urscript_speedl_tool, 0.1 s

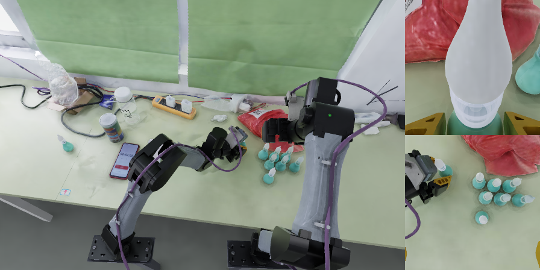R 248 547 382, 0 88 48, 100 2 -3, 93. L 169 814 517, 78 41 47, 52 -1 -85, 38. Camera 871, 1 82 57, 100 -1 0

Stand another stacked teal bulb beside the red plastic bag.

speedl(in_tool([0.000, 0.000, 0.000, 0.00, 0.00, 0.00]), a=5) # right
rq_move(0) # right
speedl(in_tool([-0.011, 0.025, 0.070, -0.13, 0.00, 0.05]), a=5) # left
rq_move(157) # left
